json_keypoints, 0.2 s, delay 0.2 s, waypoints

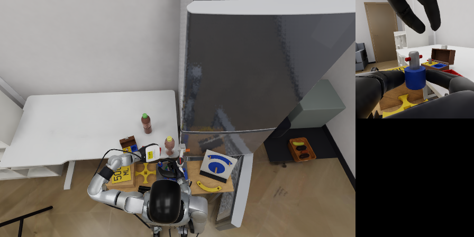R 266 64 93, 21 98 8, 98 -20 -9, 30, tips -19 100 188, -19 143 196, -18 100 111, -38 101 107, -57 105 101. L 309 120 164, 36 8 -93, 22 -97 1, 34, tips 10 95 192, 12 145 196, 12 102 112, 31 108 109, 50 113 101. Camera -126 -32 1278, 53 0 -85, 4 -100 2
{"right": {"points": [240.7, -52.9, 83.7, 241.5, 69.1, 95.1, 289.8, 59.2, 90.7], "thumb": [-18.8, 99.9, 188.1], "index": [-18.9, 142.7, 195.9], "middle": [-18.3, 100.5, 110.9], "ring": [-37.6, 101.5, 107.5], "little": [-56.8, 105.3, 101.4]}, "left": {"points": [266.2, 110.6, 276.1, 314.9, 93.6, 164.4, 302.8, 145.9, 164.1], "thumb": [10.0, 95.2, 192.1], "index": [11.6, 145.5, 195.8], "middle": [12.3, 102.1, 112.1], "ring": [31.4, 108.0, 109.2], "little": [49.6, 113.3, 101.2]}}

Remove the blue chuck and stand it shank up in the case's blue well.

{"right": {"points": [242.0, -49.2, 85.0, 257.2, 69.6, 97.7, 276.7, 65.6, 95.8], "thumb": [-18.8, 99.6, 188.2], "index": [-18.9, 142.3, 195.7]}, "left": {"points": [232.4, 76.5, 285.4, 279.3, 57.9, 173.4, 269.2, 109.1, 172.8]}}
